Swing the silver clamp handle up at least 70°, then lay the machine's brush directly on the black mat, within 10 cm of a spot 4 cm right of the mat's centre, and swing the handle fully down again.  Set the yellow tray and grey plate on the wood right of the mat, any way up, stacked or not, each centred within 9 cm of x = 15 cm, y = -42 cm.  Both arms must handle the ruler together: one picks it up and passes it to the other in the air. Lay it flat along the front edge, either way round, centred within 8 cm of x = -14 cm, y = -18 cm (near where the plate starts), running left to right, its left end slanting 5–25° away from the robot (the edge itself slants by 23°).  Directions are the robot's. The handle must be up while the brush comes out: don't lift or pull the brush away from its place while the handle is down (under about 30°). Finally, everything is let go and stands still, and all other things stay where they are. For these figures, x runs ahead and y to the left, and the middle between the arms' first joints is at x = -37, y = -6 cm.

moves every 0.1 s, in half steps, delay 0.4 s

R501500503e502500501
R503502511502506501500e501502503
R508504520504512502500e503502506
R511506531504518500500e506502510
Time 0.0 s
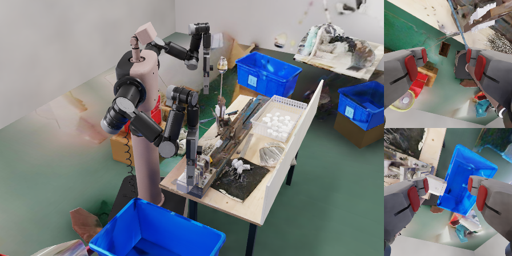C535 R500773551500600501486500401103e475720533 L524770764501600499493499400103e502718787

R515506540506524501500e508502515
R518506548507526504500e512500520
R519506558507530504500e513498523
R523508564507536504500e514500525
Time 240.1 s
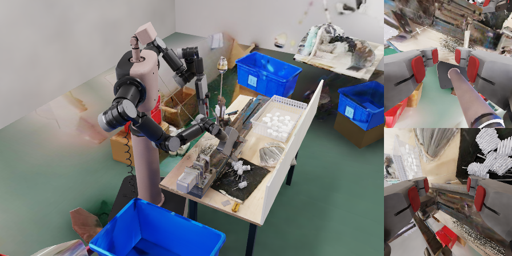C535 R571818655542574553457568440106e475742571 L521785693513598484476488404056e498732744

hold
L500500500500500500507
hold
hold
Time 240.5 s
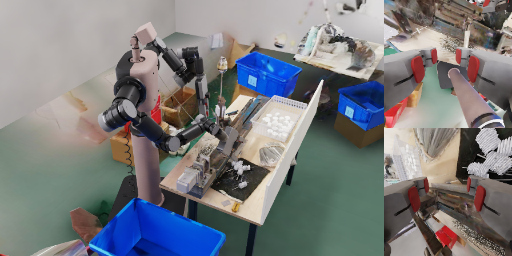C535 R571819655542574553457568440106e475742571 L521785693513598484476488404049e498732744

hold
hold
L500500500500500500505
hold
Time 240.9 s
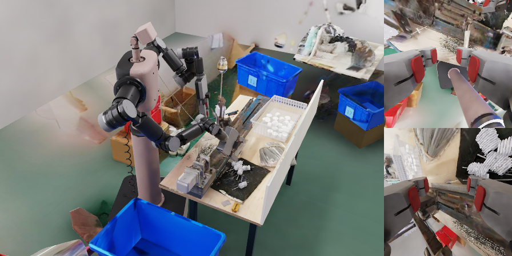C535 R571818655542574553457568440106e475742571 L521785693513598484476488404053e498732744

L500500500500500500506
hold
hold
hold
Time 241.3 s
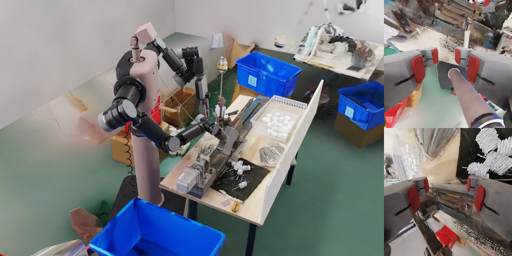C535 R571818655542574553457568440106e475742571 L521785693513598484476488404056e498732744

hold
L500500500500500500506
hold
hold
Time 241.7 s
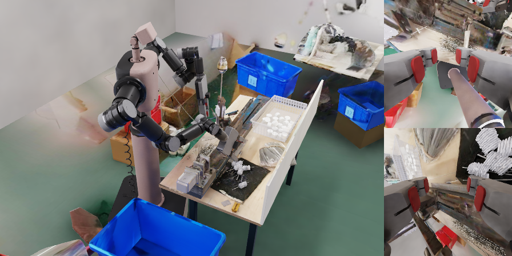C535 R571818655542574553457568440106e475742571 L521785693513598484476488404050e498732744

hold
hold
L500500500500500500505
hold
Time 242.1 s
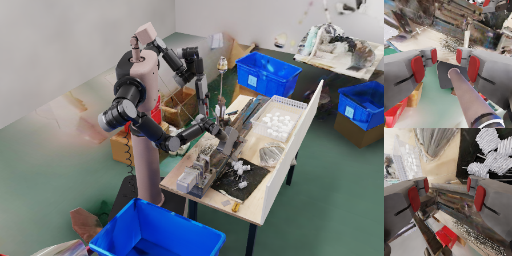C535 R571818655542574553457568440106e475742571 L521785693513598484476488404052e498732744

L500500500500500500505
hold
hold
hold
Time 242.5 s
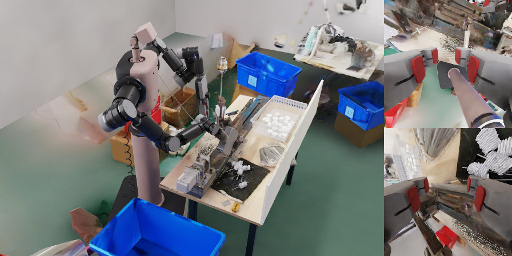C535 R571818655542574553457568440106e475742571 L521785693513598484476488404056e498732744

hold
L500500500500502500507
hold
hold
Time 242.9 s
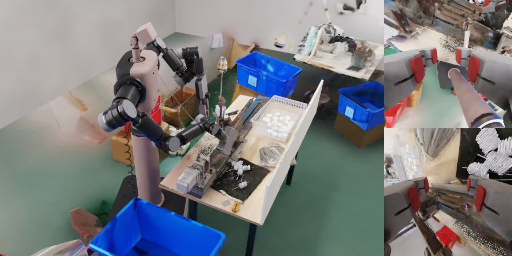C535 R571818655542574553457568440106e475742571 L521785693513598484476488404049e498732744

hold
hold
L500500500500500500506
hold
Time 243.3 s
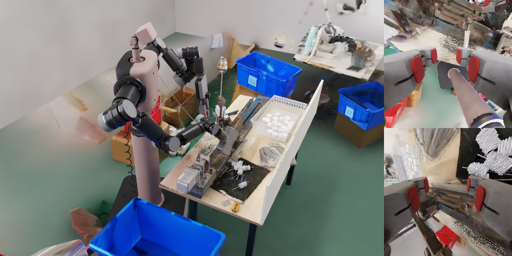C535 R571818655542574553457568440106e475742571 L521785693513598484476487404053e498732744

L500500500500500500505
hold
hold
hold
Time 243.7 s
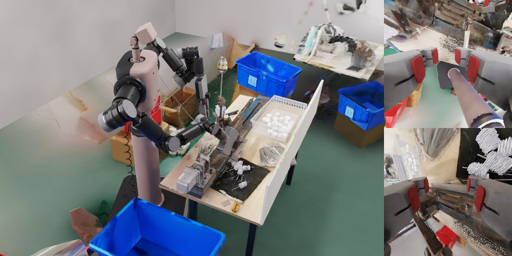C535 R571818655542574553457568440106e475742571 L521785693513598484476488404056e498732744

hold
L500500500500500500506
hold
hold
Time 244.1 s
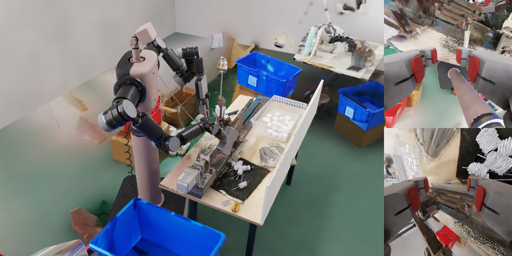C535 R571818655542574553457568440106e475742571 L521785693513598484476488404050e498732744

hold
hold
L500500500500500500506
hold
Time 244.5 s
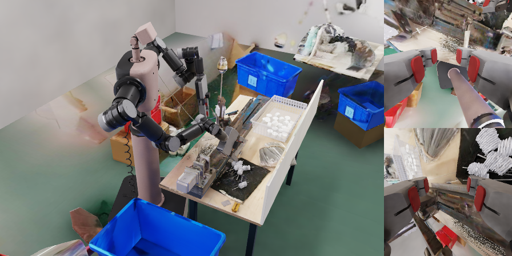C535 R571818655542574553457568440106e475742571 L521785693513598484476488404054e498732744

hold
hold
hold
hold
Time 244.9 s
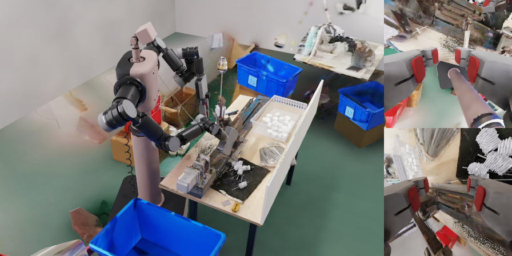C535 R571818655542574553457568440106e475742571 L521785693513598484476488404056e498732744

R501488503501498498500
R501476503 L500500500500500500506
R505482512504502497500
R508494523506502497500
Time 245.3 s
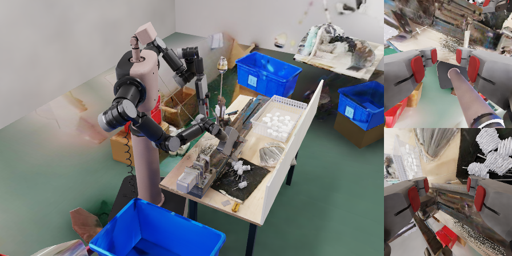C535 R571818655542574553457568440106e475742571 L521785693513598484476488404050e498732744

R508500527506502497500
R509498525506502497500
R508498527506502497500 L500500500500500500505
R508498527505504498500
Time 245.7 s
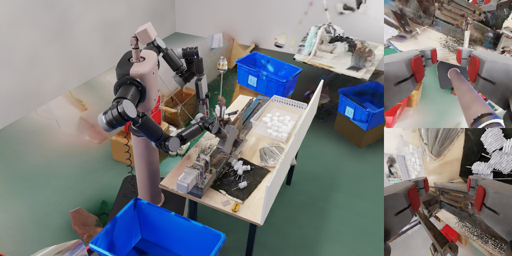C535 R572815658544571555458570442106e475743571 L521785693513598484476488404053e498732744

R508498527505504498500 L500500500500500500506
R508502527506502497500
R507510524506502497500
R507514524506502497500
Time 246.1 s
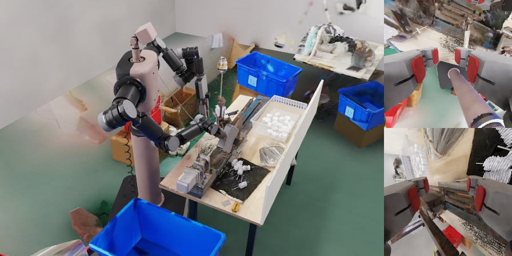C535 R574815664546568557459573446106e474743574 L521785693513598484476488404055e498732744

R507512524506502497500
R507512524506502497500 L500500500500500500507
R509512525507502495500
R506508514e506490506
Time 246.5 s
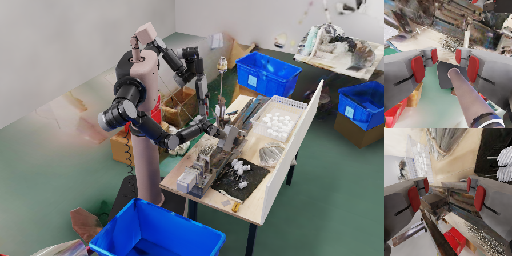C535 R576816669549564559459577451106e473744578 L521785693513598484476488404049e498732744

R502510508e512484504
R504514505
R500512500
R497508496
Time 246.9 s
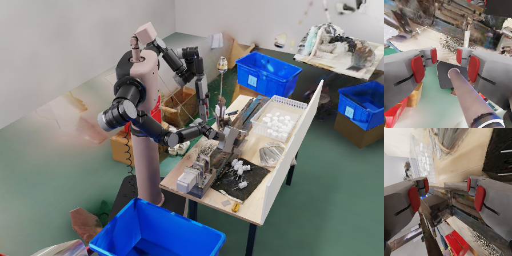C535 R578818674552559562461581455106e473743582 L521785693513598484476488404053e498732744

R495510493 L500500500500500500505
R496508491
R494506490496498503500
R491506486495498504500
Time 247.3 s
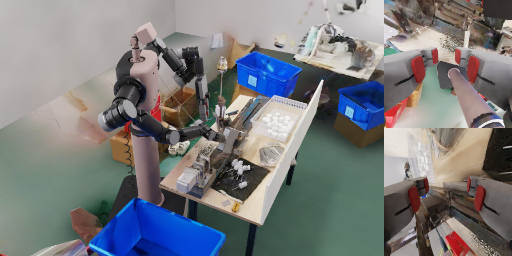C535 R578820674552559561461580455106e474741582 L521785693513598484476488404056e498732744

R493502487495500504500
R494504490495500504500 L500500500500500500507
R495504493494498503500
R496502491494498503500
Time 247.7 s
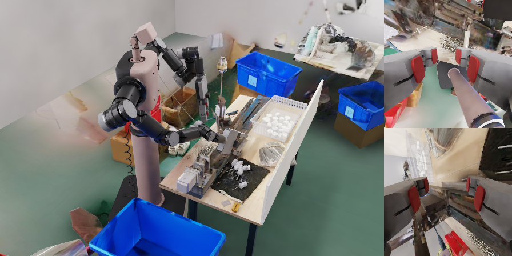C535 R577821672551561561461579453105e474742581 L521785693513598484476488404049e498732744

R496502491
R497502494496500503500
R495502493495500504500 L500500500500500500505
R497500494
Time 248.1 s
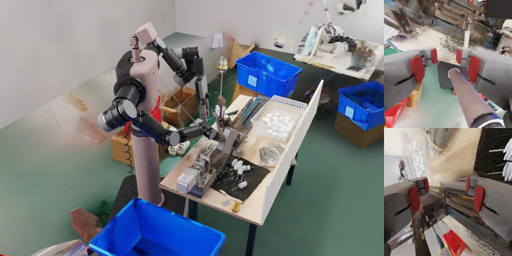C535 R576822670548565559459576450105e475741580 L521785693513598484476488404053e498732744

R497500496497498501500 L500500500500500500506
R497502496
R498502495496500503500
R498502495
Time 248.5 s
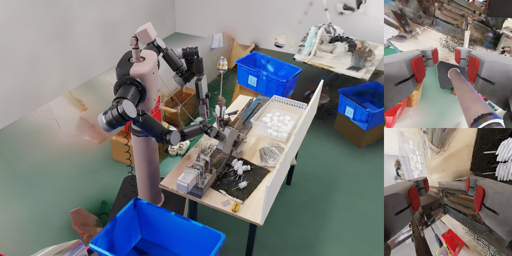C535 R575822669547567557457574448105e476740580 L521785693513598484476488404056e498732744

R497500496499498502500
R497502496498498504500 L500500500500500500506
R498502495
R497500496497500501500
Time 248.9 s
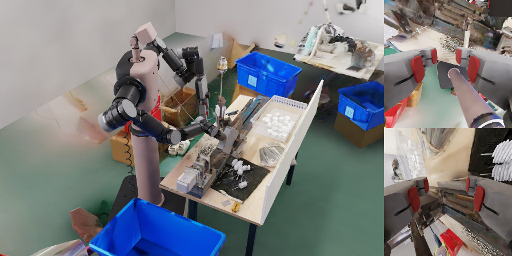C535 R575822668546569556457572446105e476739580 L521785693513598484476488404050e498732744

R497502496
R497502496496500503500
R498502495 L500500500500500500505
R497500496
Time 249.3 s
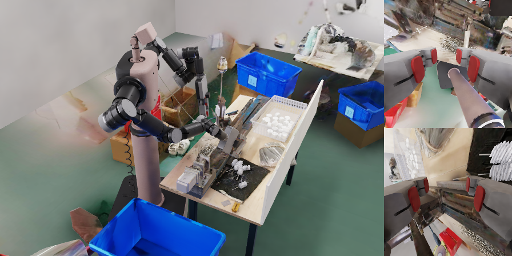C535 R574823667544570556456571445105e477737581 L521785693513598484476488404052e498732744

R497500496 L498500499500500500505
Re502494505
Re502492508
Re502492508
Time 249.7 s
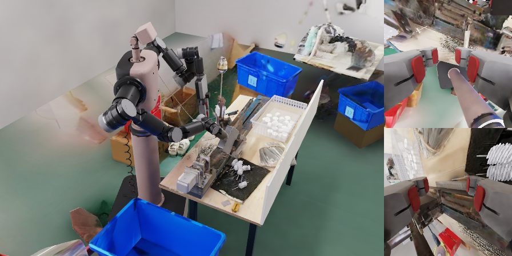C535 R573823667543572555455570444105e478737581 L521785693513598484476488404056e498732744

Re502492510
Re502492510 L500500500500500500507
Re502492508
Re504490509
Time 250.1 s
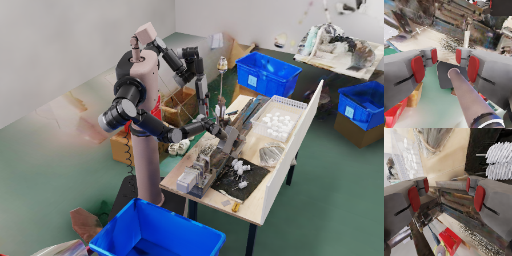C535 R573823667543572555455570444105e477737580 L521785693513598484476487404049e498732744

Re502492508
Re502492508
Re502492508 L500500500500500500506
Re502492508
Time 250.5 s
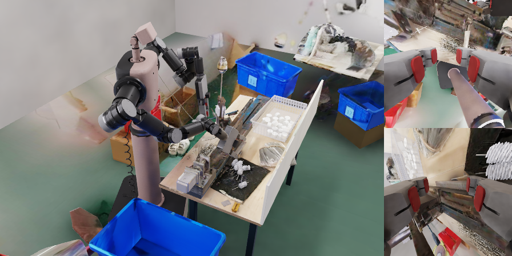C535 R573823666543572555455570444105e477737580 L521785693513598484476487404053e498732744

Re502492508
Re502492508
Re502492508
Re502492510
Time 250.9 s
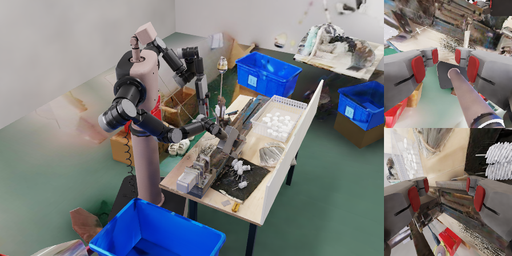C535 R573823666543572555455570444105e477737580 L521785693513598484476487404056e498732744

Re502492508
Re504490509 L500500500500500500505
Re504492509
Re502492510
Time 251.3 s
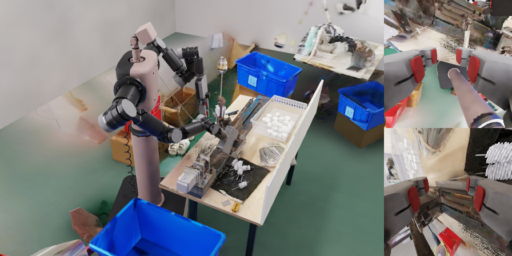C535 R573823666543572555455570444105e477737580 L521785693513598484476487404050e498732744

Re502492510
Re504490509
Re504490509 L500500500500500500507
Re502492508
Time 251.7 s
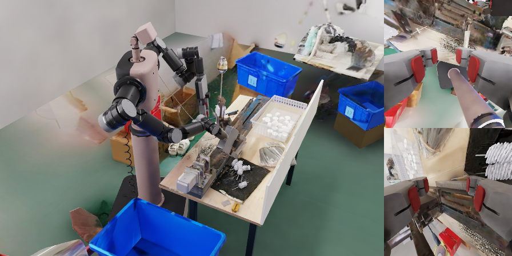C535 R573823666543572555456570444105e477737580 L521785693513598484476487404054e498732744

Re502492510
Re502492508
Re504490509
Re504490509 L500500500500500500505
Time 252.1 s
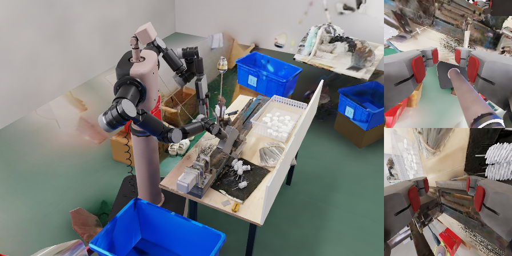C535 R573823666543572555455570444105e477737580 L521785693513598484476488404056e498732744

Re504492509
Re502492510 L500500500500500500505
Re502492508
Re504490509
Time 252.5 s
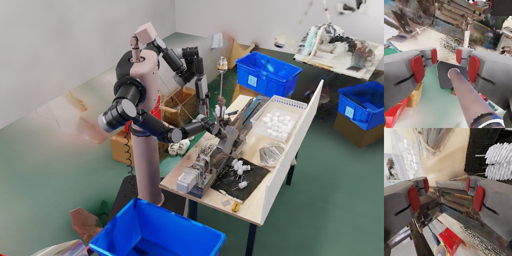C535 R573823666543572555455570444105e477737580 L521785693513598484476488404050e498732744

Re502492508
Re502492510
Re502492508 L500500500500500500507
Re504490509
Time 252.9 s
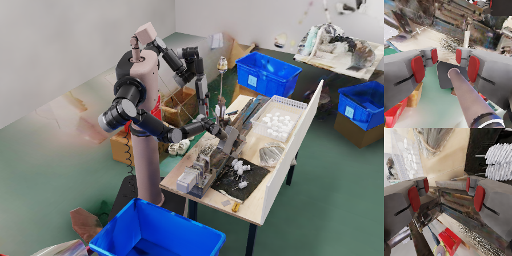C535 R573823666543572555455570444105e477737580 L521785693513598484476488404055e498732744

Re502492508
Re502492510
Re504492509
Re504490509 L500500500500500500505
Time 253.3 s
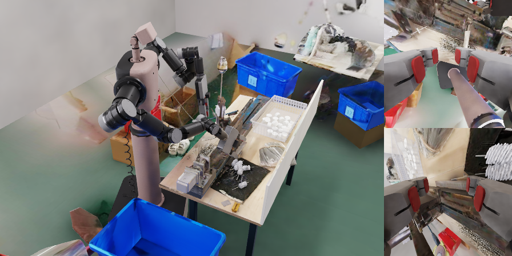C535 R573823666543572555455570444105e477737580 L521785693513598484476488404056e498732744

Re502492508
Re502492510 L500500500500500500505
Re502492508
Re504490509
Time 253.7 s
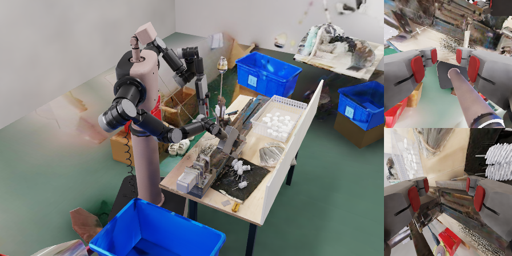C535 R573823666543572555455570444105e477737580 L521785693513598484476488404049e498732744

Re502492508
Re502492508
Re504492509 L500500500500500500507
Re504492509
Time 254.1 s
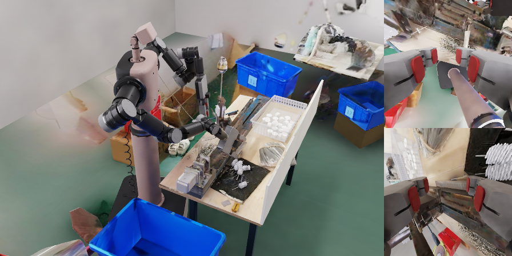C535 R573823666543572555455570444105e477737580 L521785693513598484476488404054e498732744

Re502492508
Re502492508
Re502492508
Re502492508
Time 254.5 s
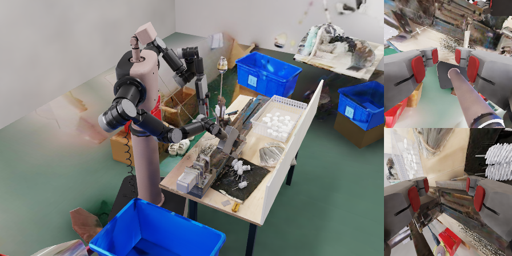C535 R573823666543572555455570444105e477737580 L521785693513598484476488404056e498732744

Re502492508
Re502492508 L500500500500500500505
Re502492508
Re502492510
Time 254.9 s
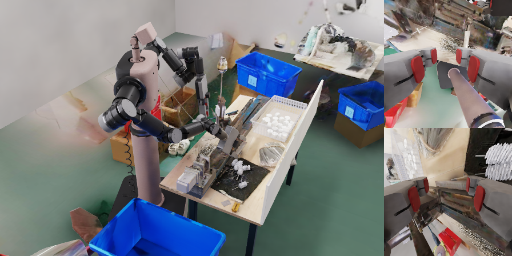C535 R573823666543572555455570444105e477737580 L521785693513598484476488404050e498732744

Re502492508
Re504490509
Re502492508 L500500500500500500506
Re502492510
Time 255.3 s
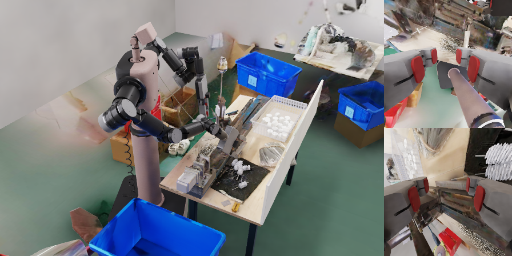C535 R573823666543572555455570444105e477737580 L521785693513598484476488404053e498732744

R502490505e507486508 L500500500500500500506
R504480509e509482509
R510482515504500497500e499498506
R514488521508502493500
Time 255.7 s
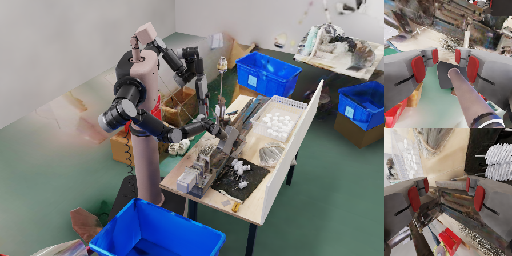C535 R573823666543572555456570444105e477737580 L521785693513598484476488404055e498732744

R513492523511504492500
R511496522511502492500 L500500500500500500507
R513494523512502490500
R511494522512504490500
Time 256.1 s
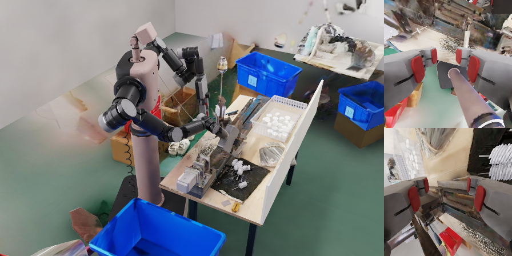C535 R575821668545570556456572446106e477737581 L521785693513598484476488404049e498732744

R508504515506502497500
R503512511
R502508501 L500500500500500500506
R497508496
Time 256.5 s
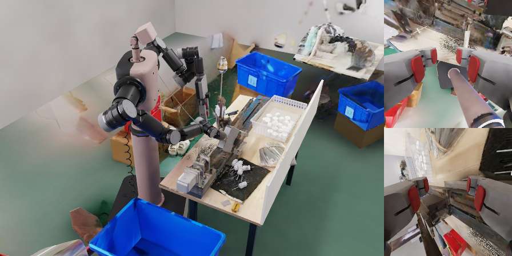C535 R578819673551561560461579453106e475740582 L521785693513598484476488404053e498732744

R496508491
R496508491
R495508488497500501500
R492504489495498504500
